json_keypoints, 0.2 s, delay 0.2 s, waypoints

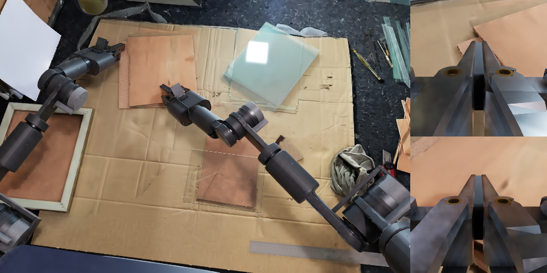R 638 155 31, 62 58 -52, 68 -73 0, 0. L 771 319 27, 79 -21 -57, -25 -97 0, 0. Camera 49 -49 975, 43 6 -90, 14 -99 0
{"right": {"points": [563.5, 85.0, 93.2, 631.5, 162.2, 30.6, 645.1, 147.6, 30.5]}, "left": {"points": [675.8, 344.2, 95.5, 768.6, 309.7, 26.9, 773.6, 329.0, 26.9]}}

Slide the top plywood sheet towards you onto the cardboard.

{"right": {"points": [543.1, 83.3, 92.4, 609.4, 162.2, 30.0, 623.3, 147.8, 29.9]}, "left": {"points": [675.4, 344.6, 94.7, 768.3, 310.1, 26.2, 773.3, 329.4, 26.1]}}
